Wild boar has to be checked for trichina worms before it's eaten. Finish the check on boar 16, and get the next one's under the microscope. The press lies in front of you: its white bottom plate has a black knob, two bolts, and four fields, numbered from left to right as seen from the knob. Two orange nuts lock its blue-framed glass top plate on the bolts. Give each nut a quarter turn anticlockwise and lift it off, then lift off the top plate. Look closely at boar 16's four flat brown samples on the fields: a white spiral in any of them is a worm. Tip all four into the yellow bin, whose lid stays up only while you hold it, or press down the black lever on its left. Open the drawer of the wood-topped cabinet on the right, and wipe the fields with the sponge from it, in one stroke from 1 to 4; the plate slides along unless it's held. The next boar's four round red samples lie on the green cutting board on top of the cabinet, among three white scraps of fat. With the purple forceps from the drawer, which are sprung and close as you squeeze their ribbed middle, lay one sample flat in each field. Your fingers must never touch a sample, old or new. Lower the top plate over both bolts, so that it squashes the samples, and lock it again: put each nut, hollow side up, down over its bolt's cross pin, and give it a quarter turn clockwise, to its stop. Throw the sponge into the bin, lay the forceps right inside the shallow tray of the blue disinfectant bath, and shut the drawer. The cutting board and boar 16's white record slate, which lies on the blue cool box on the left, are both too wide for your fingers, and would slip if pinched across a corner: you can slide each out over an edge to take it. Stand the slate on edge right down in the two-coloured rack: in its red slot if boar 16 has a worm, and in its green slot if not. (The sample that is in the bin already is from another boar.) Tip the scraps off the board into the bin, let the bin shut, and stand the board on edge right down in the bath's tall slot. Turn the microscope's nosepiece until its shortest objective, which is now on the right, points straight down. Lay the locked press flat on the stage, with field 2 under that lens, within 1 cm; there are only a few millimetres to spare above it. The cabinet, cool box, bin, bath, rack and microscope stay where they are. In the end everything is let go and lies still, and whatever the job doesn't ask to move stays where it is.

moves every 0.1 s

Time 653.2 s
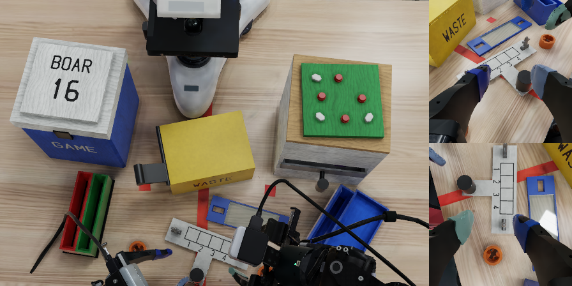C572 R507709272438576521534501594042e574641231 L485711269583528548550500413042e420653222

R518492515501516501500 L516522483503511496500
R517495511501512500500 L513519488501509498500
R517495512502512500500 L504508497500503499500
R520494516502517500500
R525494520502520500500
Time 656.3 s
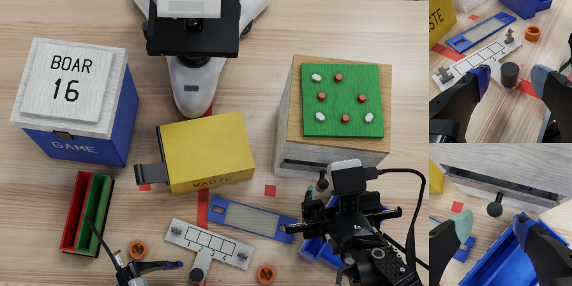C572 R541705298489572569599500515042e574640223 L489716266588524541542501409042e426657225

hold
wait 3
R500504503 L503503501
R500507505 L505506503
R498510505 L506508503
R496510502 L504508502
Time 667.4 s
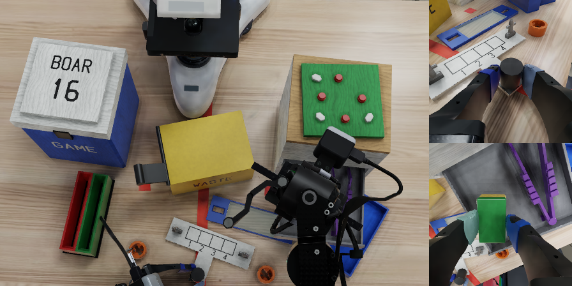C572 R531701293514596524586500450028e528663228 L492722267588524542543501410023e432661228

R473490490502487499490
R471495489501487500490
R469497490501485500490
R475498492501488500490
R476504494502488500490
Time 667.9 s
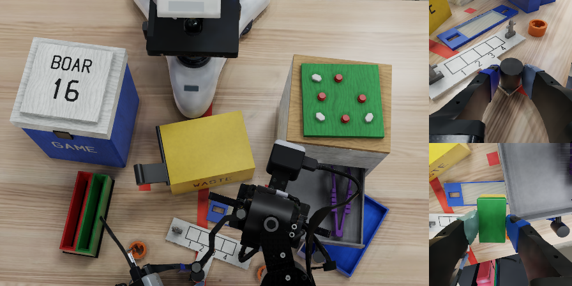C572 R518700287509596526595500470028e526663223 L492722267588524542543501410023e432661228

R473510494502485500490
R476510493500487500490
R476511492500488500490
R472513493501486500490
R475512493500488500490e507501501
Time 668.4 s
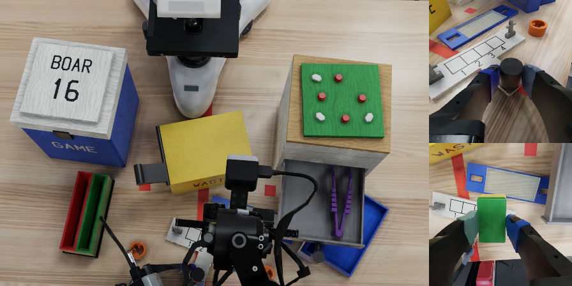C572 R505706284502596528600500493028e525662220 L492722267588524542543501410023e432661228

R476512493501488500490e508501504
R478512496502487499490
R479512494501488500490
R485512499501490500490
R489512501501492500490
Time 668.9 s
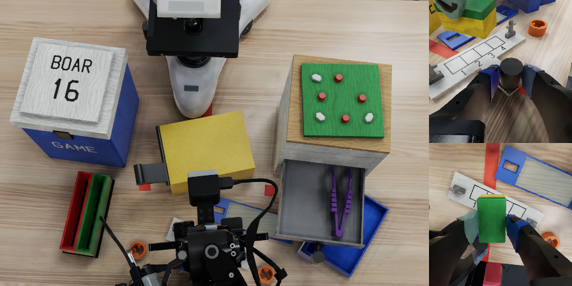C572 R495712281496596528599501511028e526662221 L492722267588524542543501410023e432661228

R492511502501494499490e507502510
R493508503501495500490e508502511
R497506505502496499490
R499506504502497499490
R497505502501497499490
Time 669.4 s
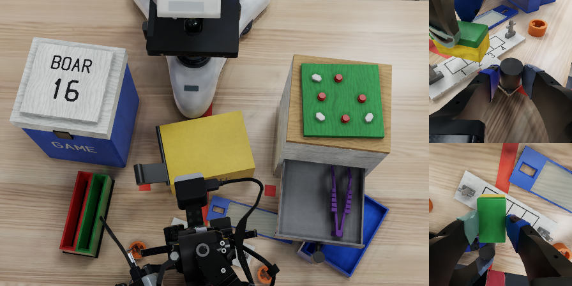C572 R491717281494596527598501518028e527663224 L492722267588524542543501410023e432661228

R497505503501497499490
R496505504502497500490
R497502503e506501507
R499500502e507501507
R502498505
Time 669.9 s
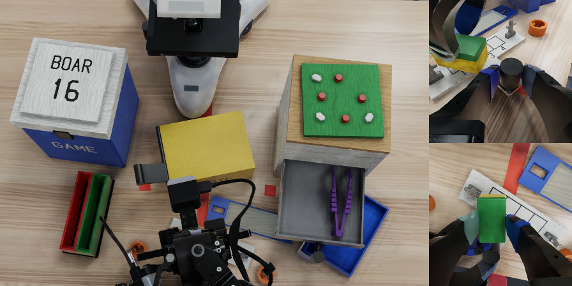C572 R489718280492596527598502522028e528663225 L492722267588524542543501410023e432661228

R503499505
R502499504
R502499503
R501499502
hold
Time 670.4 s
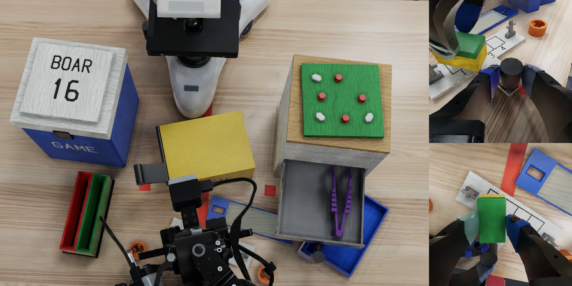C572 R490718281493596528598501522028e529663226 L492722267588524542543501410023e432661228

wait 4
R499503503
R497507505
R497510503
R498510500
R497508498
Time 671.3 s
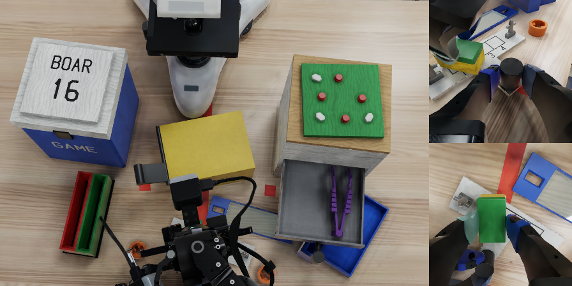C572 R490722283494595529598499522028e529663227 L492722267588524542543501410023e432661228

R497508497
R502507495
R508506495
R512505493e513500497
R517505491e517499495
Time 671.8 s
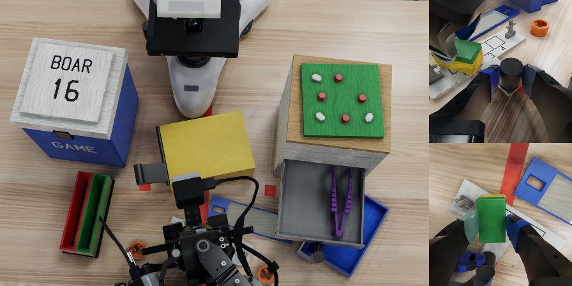C572 R491722283490595531598503521028e530663226 L492722268587524542543501410023e432661228

R522505489498499498490
R524506489498500498490
R524505489497500498490
R524506488497501497490
R524506488497501498490
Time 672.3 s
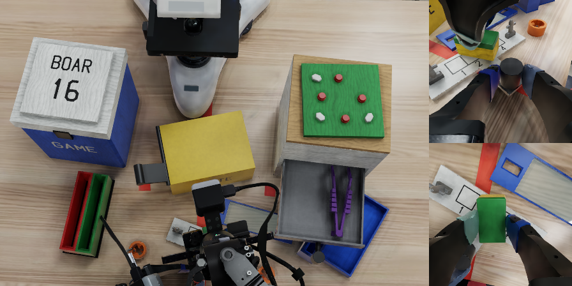C572 R498722280490595531597503523028e537662223 L493722267588524541542501409023e432661228

R523505488498501498490
R519505490498500497490
R514506491497500498490
R512506492497501498490
R510504494497501498490e499499495
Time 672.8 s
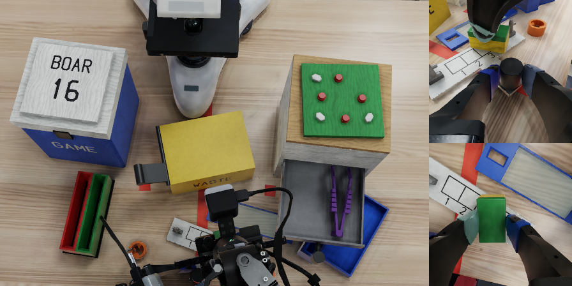C572 R502722279490595531597503523028e540662221 L493722267588524541542501409023e432661228

R507502496497501498490
R502495500497501498490
R496489503
R497491504
R499495505
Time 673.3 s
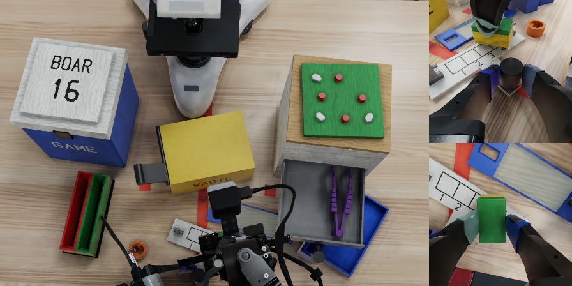C572 R504720278493596527598501522028e539662221 L493722267588524541542500409023e432661228

R499498501
R499498501
R499499501
hold
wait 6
R498489503 L500500500500500500519
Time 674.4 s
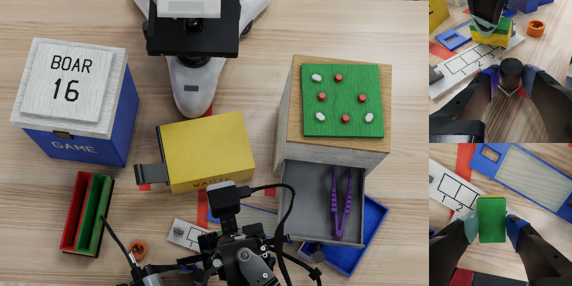C572 R504720279494596526598500522028e539662222 L493722267588524541542500409024e432661228

R496478506 L500500500500500500519
R499470515 L500500500500500500516
R505470518
R506482513 L495491498
R504493507 L489481495
